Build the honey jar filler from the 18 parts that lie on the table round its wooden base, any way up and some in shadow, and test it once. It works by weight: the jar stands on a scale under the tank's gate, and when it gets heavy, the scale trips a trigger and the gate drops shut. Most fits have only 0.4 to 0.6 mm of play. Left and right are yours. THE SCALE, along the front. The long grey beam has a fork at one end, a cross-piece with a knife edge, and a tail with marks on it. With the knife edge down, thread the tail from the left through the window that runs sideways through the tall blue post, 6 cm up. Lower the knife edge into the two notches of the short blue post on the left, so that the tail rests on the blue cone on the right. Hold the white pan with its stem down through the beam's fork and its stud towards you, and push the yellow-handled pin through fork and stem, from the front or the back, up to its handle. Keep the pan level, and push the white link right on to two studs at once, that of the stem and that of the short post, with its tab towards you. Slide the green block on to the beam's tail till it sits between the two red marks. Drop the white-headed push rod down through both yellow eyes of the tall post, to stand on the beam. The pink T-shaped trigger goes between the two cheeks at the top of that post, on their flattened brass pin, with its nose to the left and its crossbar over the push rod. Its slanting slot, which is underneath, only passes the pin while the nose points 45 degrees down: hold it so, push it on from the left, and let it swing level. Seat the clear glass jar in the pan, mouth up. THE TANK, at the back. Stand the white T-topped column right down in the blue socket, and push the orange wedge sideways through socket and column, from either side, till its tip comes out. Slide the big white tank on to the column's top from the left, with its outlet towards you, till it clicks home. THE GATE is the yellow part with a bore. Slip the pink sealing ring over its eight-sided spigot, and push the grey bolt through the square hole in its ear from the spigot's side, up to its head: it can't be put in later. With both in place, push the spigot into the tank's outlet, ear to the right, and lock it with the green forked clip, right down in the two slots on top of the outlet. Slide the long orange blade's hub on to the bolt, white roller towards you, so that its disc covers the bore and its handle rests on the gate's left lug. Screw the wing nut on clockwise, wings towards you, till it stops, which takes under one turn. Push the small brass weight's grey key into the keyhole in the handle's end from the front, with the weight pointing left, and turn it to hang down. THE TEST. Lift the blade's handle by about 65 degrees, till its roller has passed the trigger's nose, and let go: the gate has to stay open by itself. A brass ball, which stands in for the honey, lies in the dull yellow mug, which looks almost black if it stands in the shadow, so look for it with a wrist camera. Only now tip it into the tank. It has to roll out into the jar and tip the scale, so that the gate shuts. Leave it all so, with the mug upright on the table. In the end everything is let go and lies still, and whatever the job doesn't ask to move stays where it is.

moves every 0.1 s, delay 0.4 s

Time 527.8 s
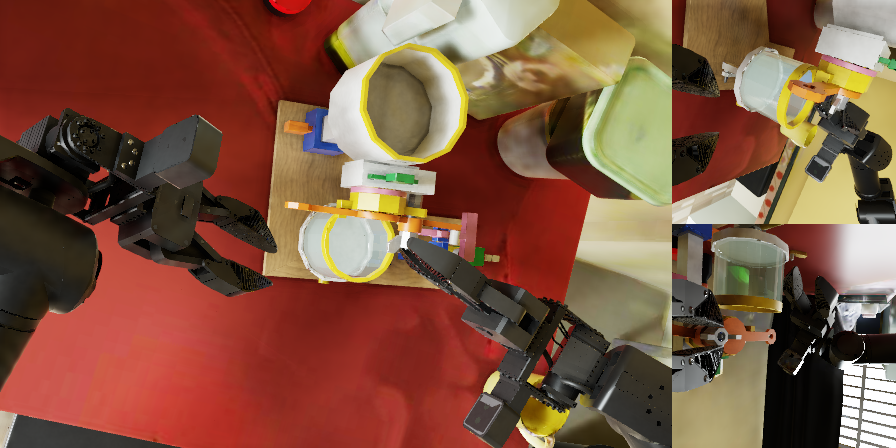C569 R584668246417495555500400491018e668631144 L556692238585535460475460412035e470659186

R501501501500500499507
hold
hold
hold
hold
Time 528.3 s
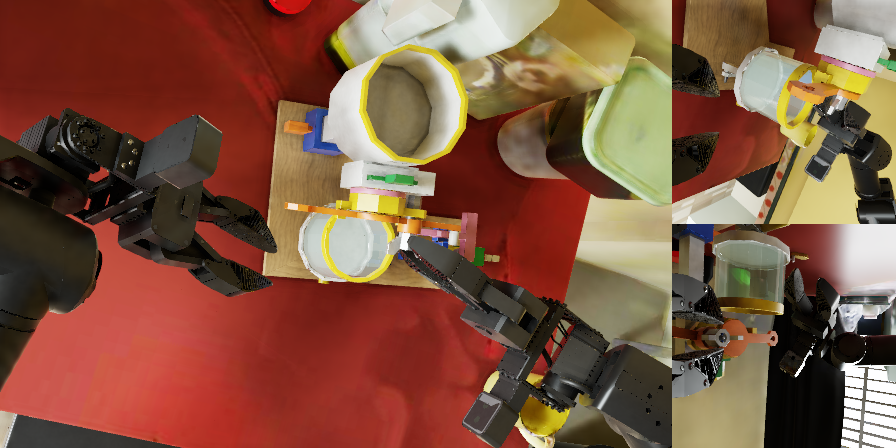C569 R584669247417496555500400492026e668631144 L556692238585535460475460412035e470659186

R500499500500501493506
R500500499499502485506
R500497499499501482512
R500495499500501483509
R501494501501501483528
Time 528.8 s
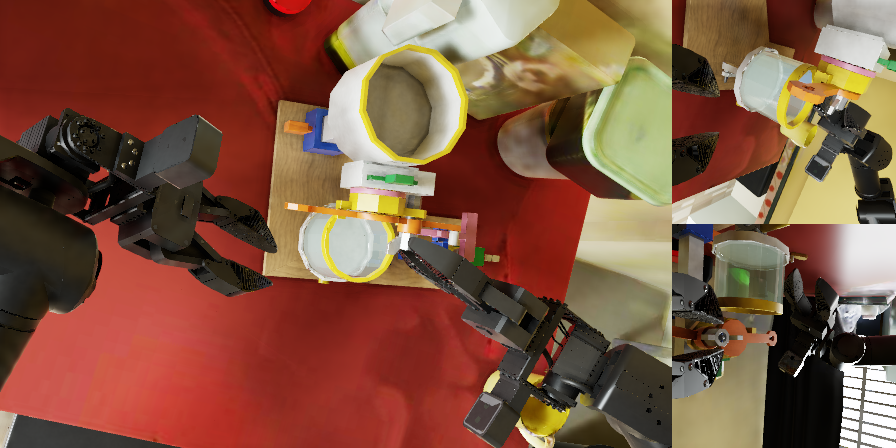C569 R584670247417499556496400492027e669630143 L556692238585535460475460412035e470659186

R501493501501501483524
R500493502501501482518
R500493502501501482507
R500492502501501483500
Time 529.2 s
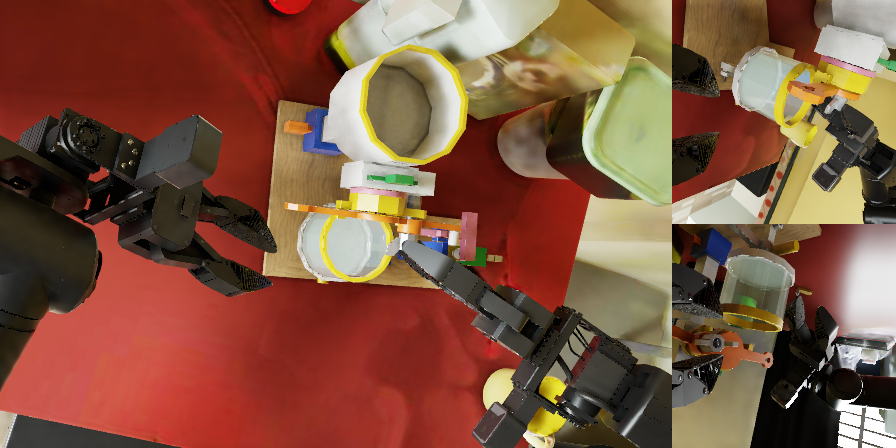C569 R584671246422525557467406496048e673624140 L556692238585535460475460412035e470659186

R501493502500502483500
R500493502500502483500
R499492502501501483500
R498492502501500483500
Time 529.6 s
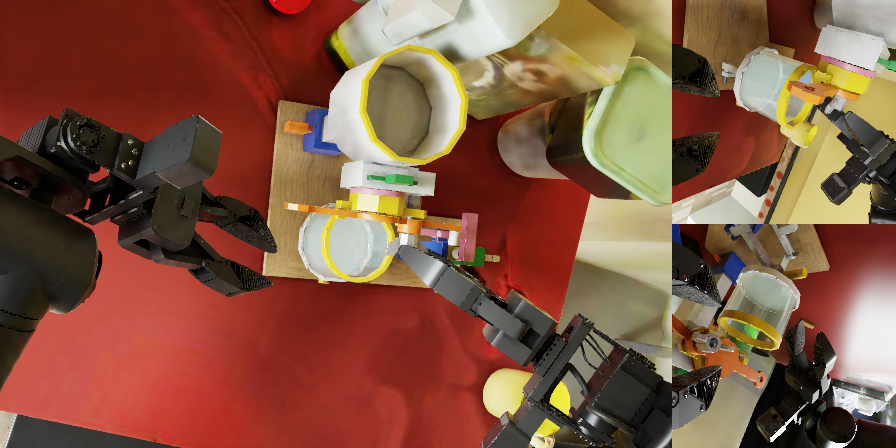C569 R584672246432545558444417498060e674620140 L556692238585535460475460412035e470659186

R498493501501500483500
R497495501500501483500
R496497500500501482500
R496498499500500483500
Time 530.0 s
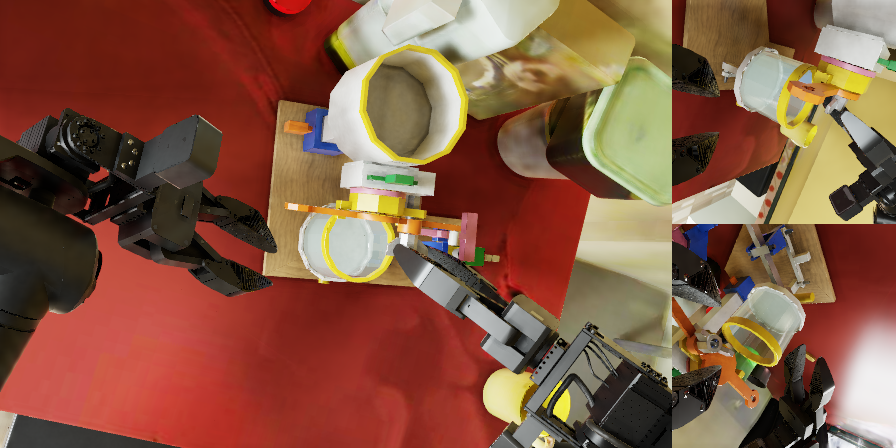C569 R585671246447561559425434501060e674617144 L556692238585535460475460412035e470659186

R497498499500500483500
R498499499499501482500
R496498499499500483500
R496498500499500483500
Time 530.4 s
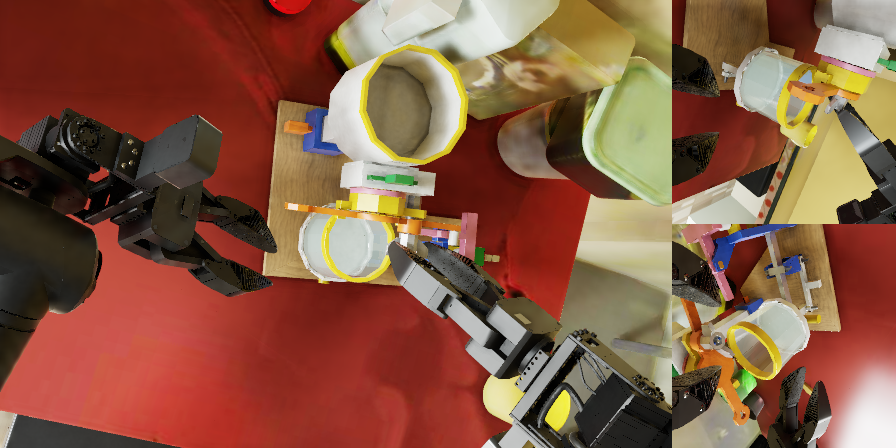C569 R586671246466573559410456503060e671615152 L556692238585535460475460412035e470659186

R498499500499501482500
R498499500499501482494
R498500500499501483494
R498500500500500490495
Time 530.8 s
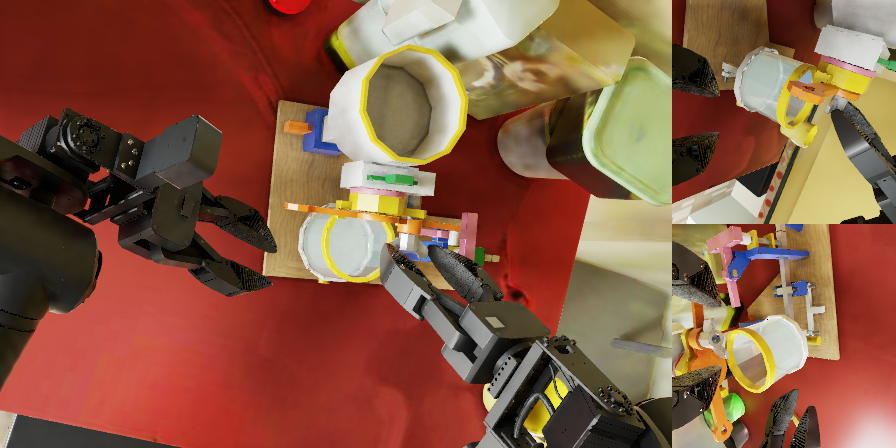C569 R586671245487581558402481506060e665614162 L556692238585535460475460412035e470659186

R498500500
hold
hold
hold
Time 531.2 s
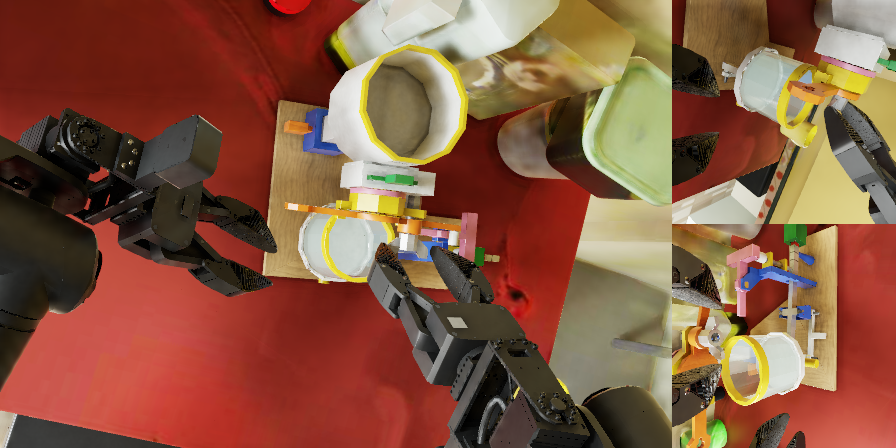C569 R585671245502582557400498506055e660612169 L556692238585535460475460412035e470659186

R501500500500500500514
R500500500500500500514
R500500500500500500511
R500500500500500500505
hold
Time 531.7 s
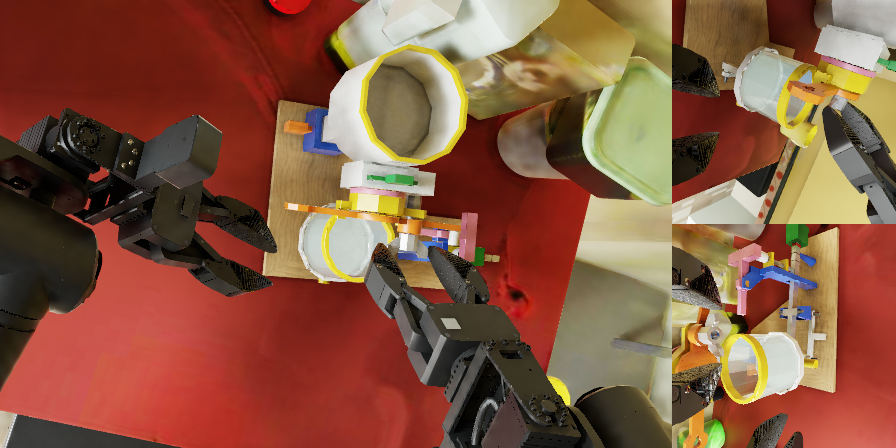C569 R585671245503582557400499506060e659612170 L556692238585535460475460412035e470659186

hold
hold
hold
R501500500500500497492
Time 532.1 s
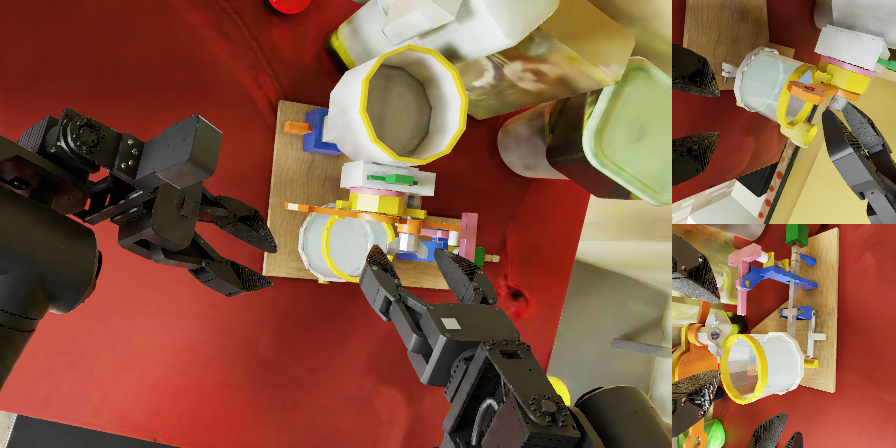C569 R586671245504582557400500507068e658612171 L556692238585535460475460412035e470659186

R501500500500501494492
R499500501500501493494
R498500501500500493500
R499500500500500492492
R499500500499500492493
R498500500499500496494e492491509
Re498492504
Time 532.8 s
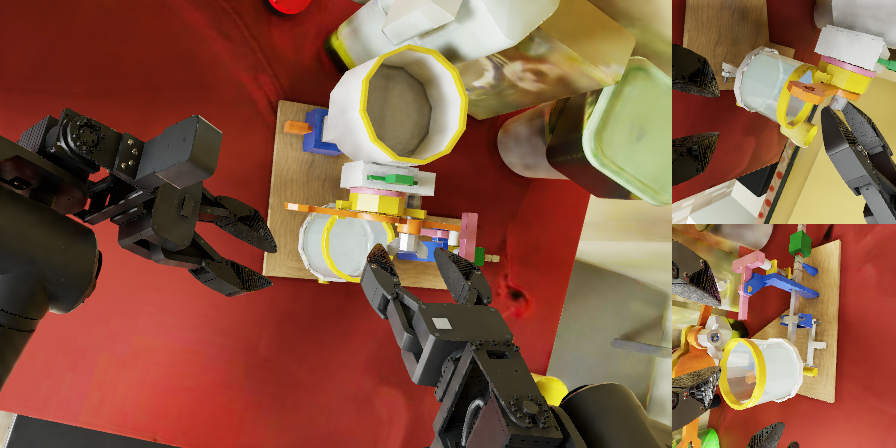C569 R586671245511582557401508508061e656611173 L556692238585535460475460412035e470659186

hold
R498500499
R498500499
R498500499
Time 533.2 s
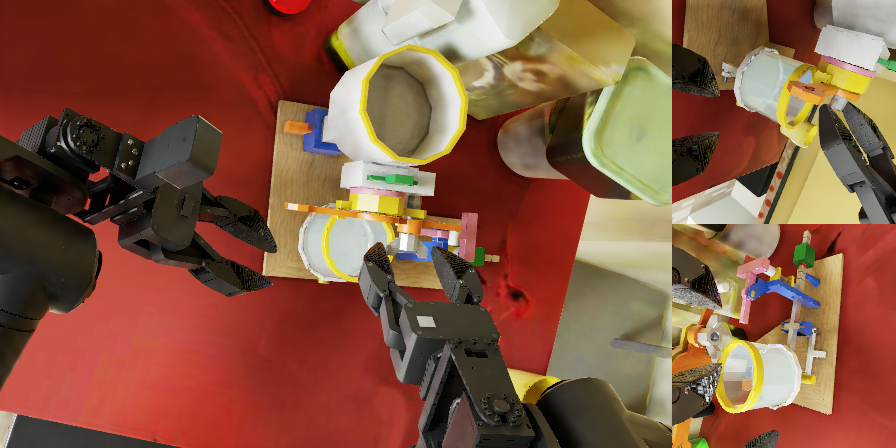C569 R586671245517581556402515508054e653610176 L556692238585535460475460412035e470659186

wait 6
R500500501501500499500
R500500501501500499460
R500501500500500499460
R501500500500500500460
R501500500500500500460
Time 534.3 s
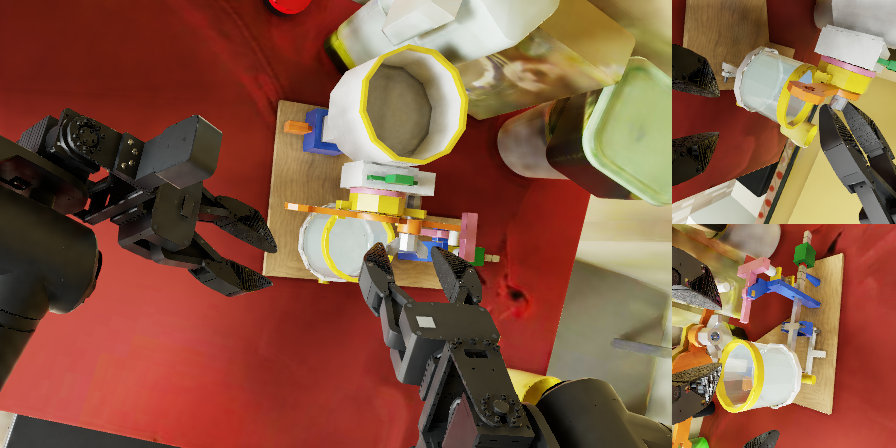C569 R586671245517581556401515508054e653609177 L556692238585535460475460412035e470659186

R501500500500500500460
R501500500500500500460
R500500500501500508490
R499500500501499516490
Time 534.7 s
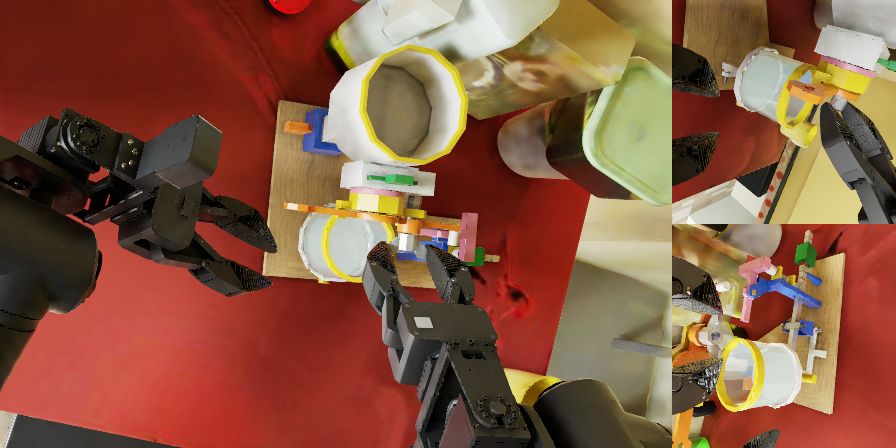C569 R586671245517581557402515508043e653609176 L556692238585535460475460412035e470659186

R500500500501499520490e529502472
R500500500501499521490e527503470
R500500500501499521490
R500500500501499520490
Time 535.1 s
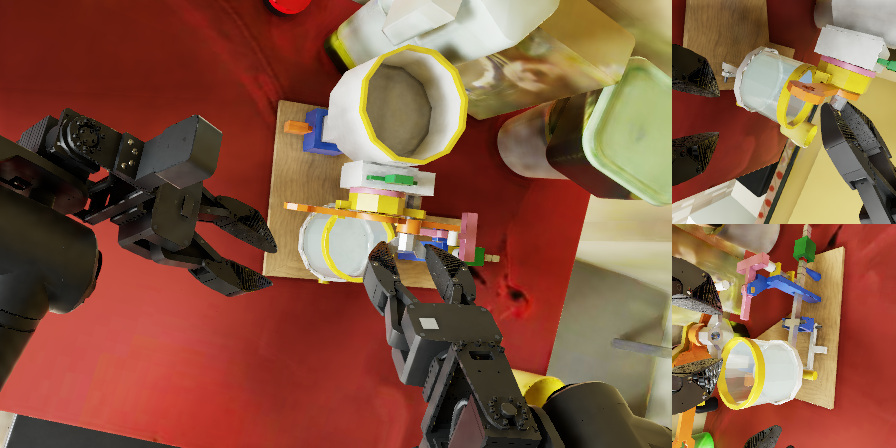C569 R585671245505582558400501506043e658610171 L556692238585535460475460412035e470659186

R501500500501499520490
R501500500501499520490
R501500500501499520490
R501500501501499520490
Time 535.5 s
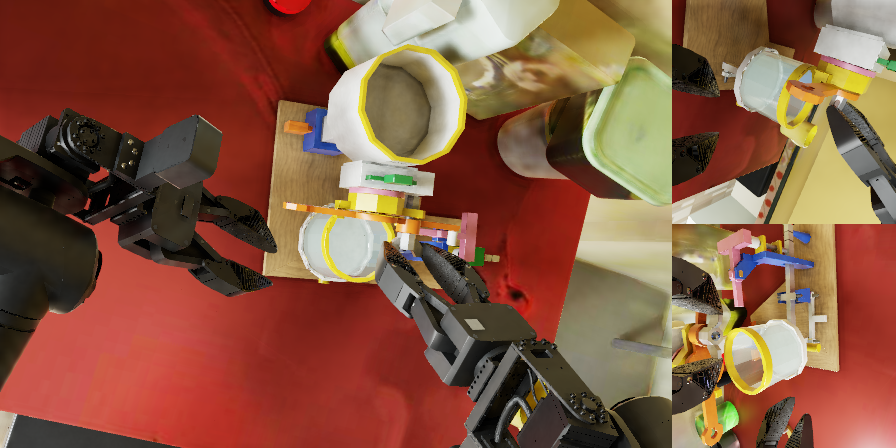C569 R584671246479578559404472503043e668611159 L556692238585535460475460412035e470659186

R502500501501499520490
R502500500501499520490
R502501500501499519490
R502501501501499519490
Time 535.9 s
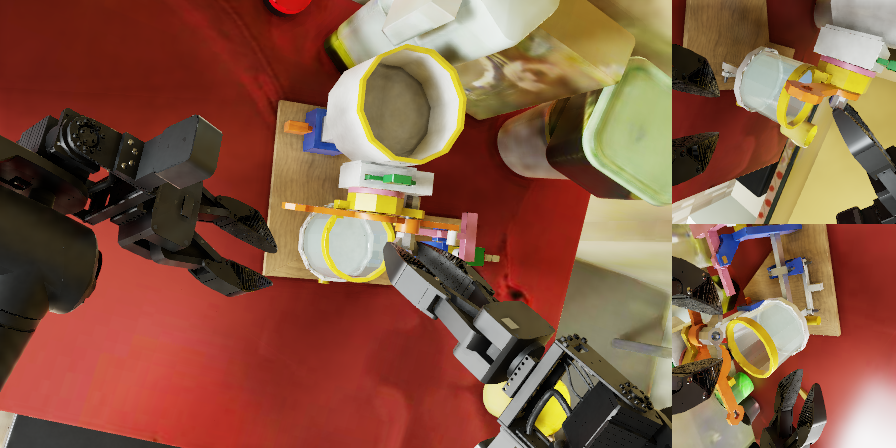C569 R583670246456567560417445500043e673614149 L556692238585535460475460412035e470659186

R502501501500499520490
R502501501500499520490
R502501501501499519490
R502501501501499519490
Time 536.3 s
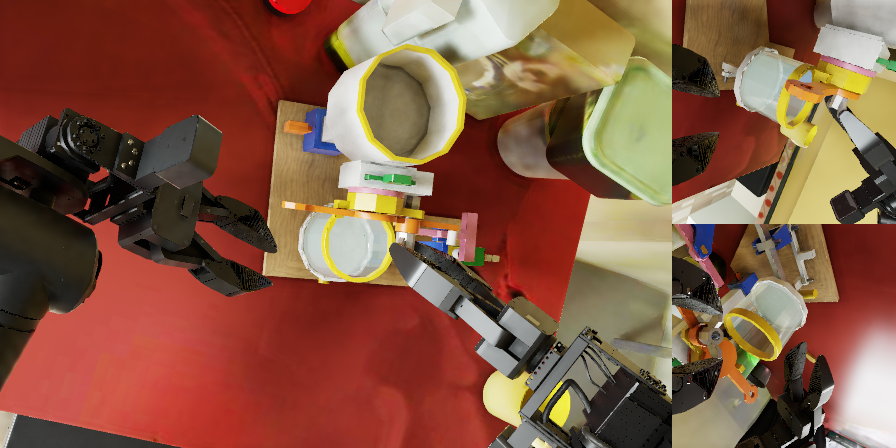C569 R583670246437550559436423497043e675616142 L556692238585535460475460412035e470659186

R501501501501499520490
R501501501501498520490
R501502501500499517490
R501503502500499515490
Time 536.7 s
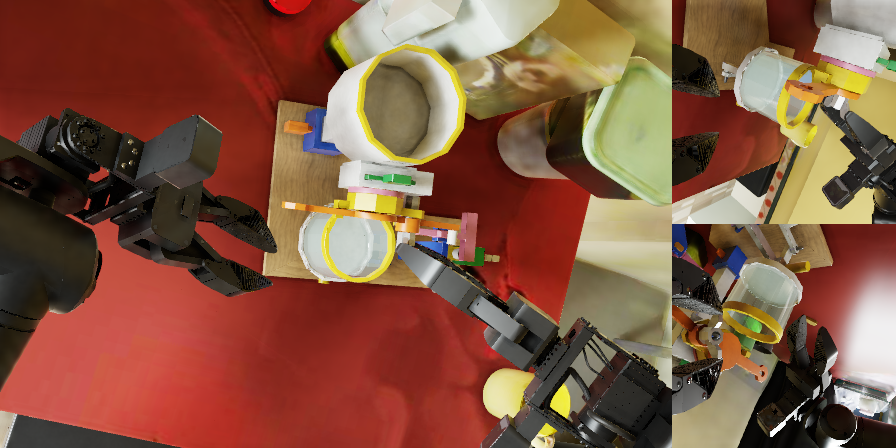C569 R583669246424529558461408494043e674620140 L556692238585535460475460412035e470659186

R499503501500499509490
R500504501
hold
hold
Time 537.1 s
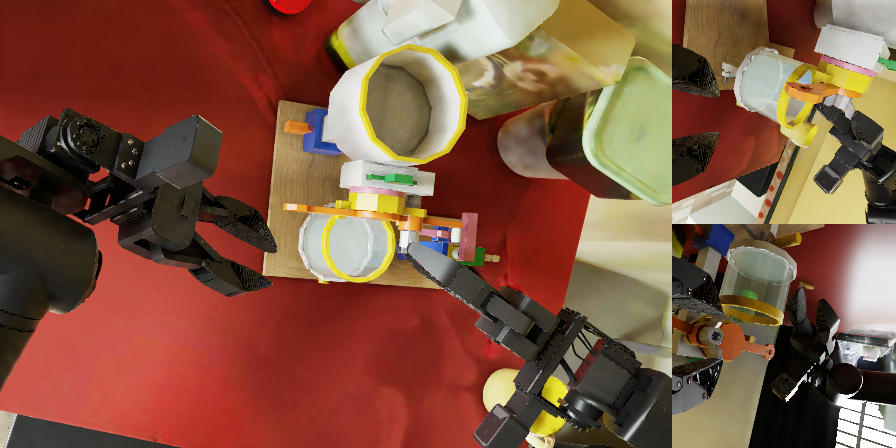C569 R583668246418509557483402492043e672624141 L556692238585535460475460412035e470659186

hold
R500501500500501500514
R500501500500500500509
R500501500500500500508
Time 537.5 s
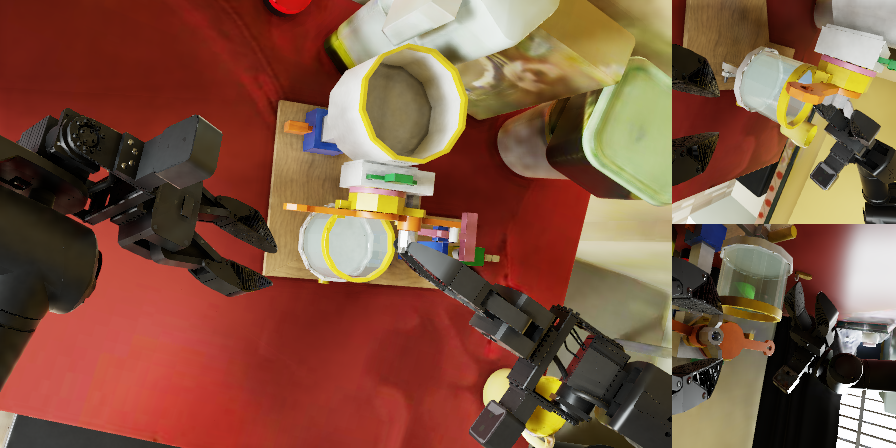C569 R583669246418508557484402492043e672625142 L556692238585535460475460412035e470659186

hold
hold
hold
hold
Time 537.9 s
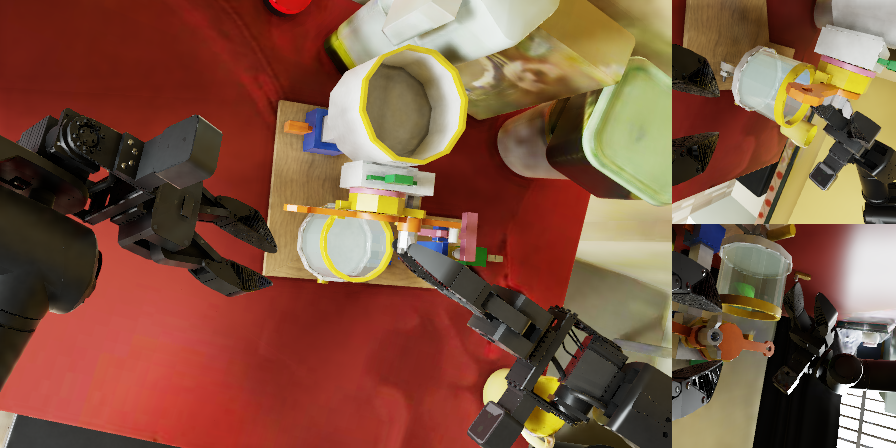C569 R583669246418509557484402492051e672626141 L556692238585535460475460412035e470659186

R500500500499501492509
R500501500499501485509
R502497500500501483507
R503495502500502482500
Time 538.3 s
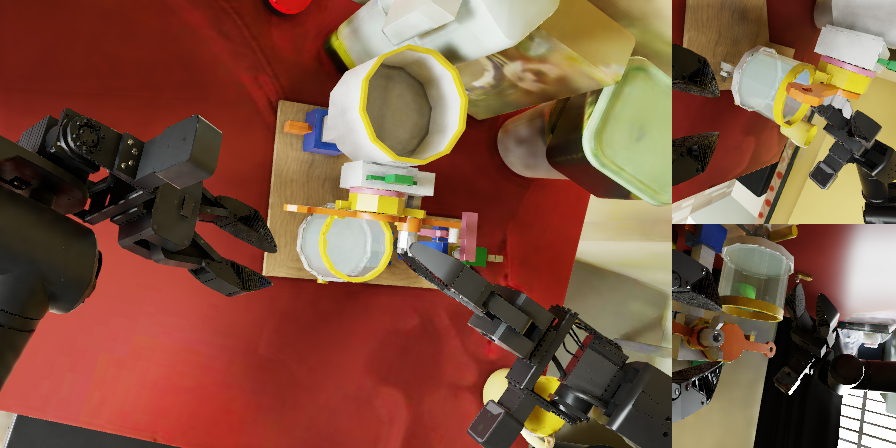C569 R583669246418508557484402492051e672625141 L556692238585535460475460412035e470659186

R502494503500502482500
R502492503501501483500
R502493503501501483500
R503493504500502482500
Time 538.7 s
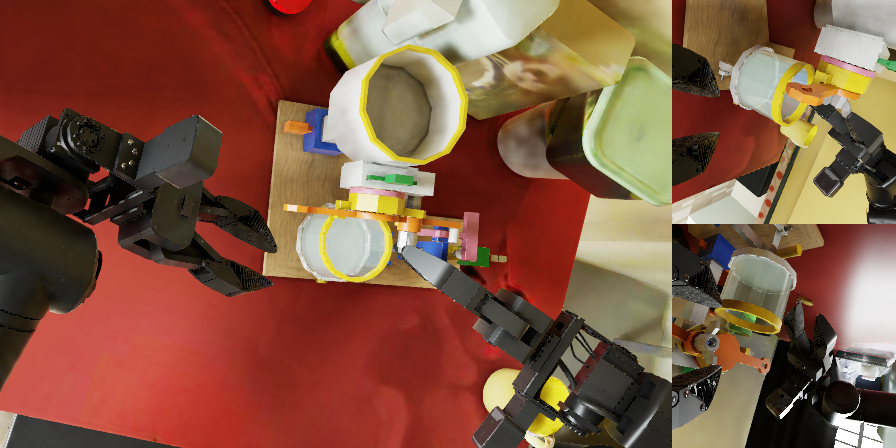C569 R583672245425532558458409496060e674621140 L556692238585535460475460412035e470659186

R502492504500502482494
R500491504501501483494
R499492503501501483487
R499493504500501483490
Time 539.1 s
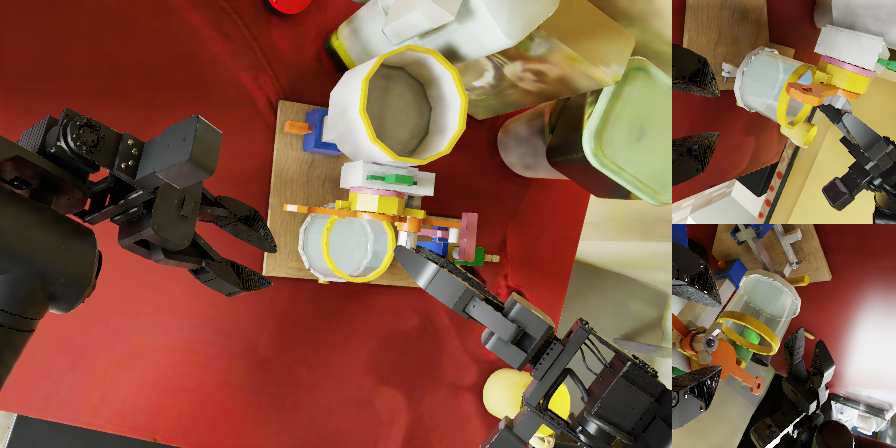C569 R584672245437552559436423499059e675617142 L556692238585535460475460412035e470659186

R498494503500501483508
R499496502500501483512
R499498500499501483511
R499498500499501482500
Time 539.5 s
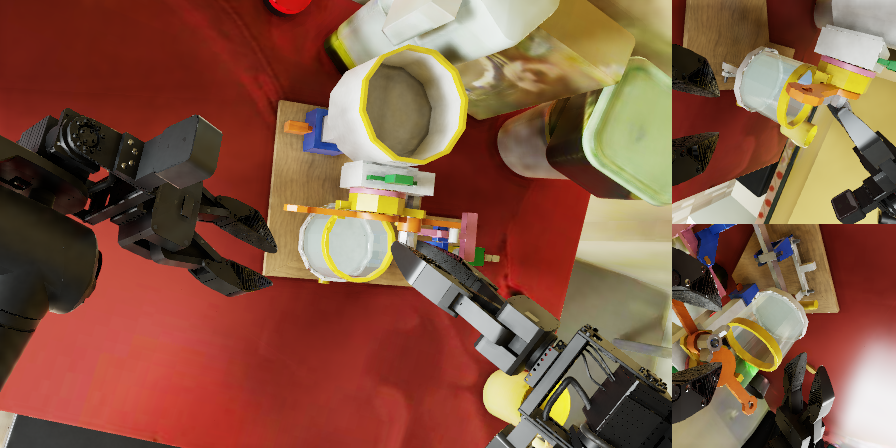C569 R585671246452564559421439501049e674614146 L556692238585535460475460412035e470659186

R498497501499500482500
R497498501499500483500
R499498501499501483500
R500499501499502482500
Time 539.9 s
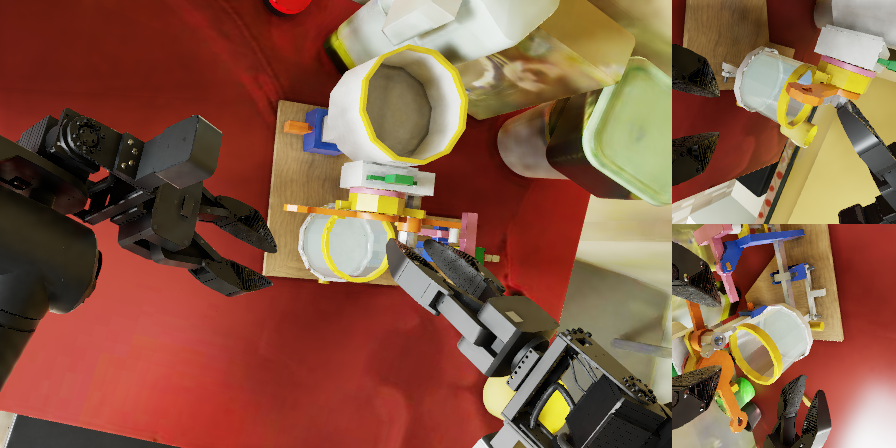C569 R586671247474576559407465504060e669612156 L556692238585535460475460412035e470659186

R500499502499501482500
R499499501499501482500
R501499501499501482469
R500500501499501482469
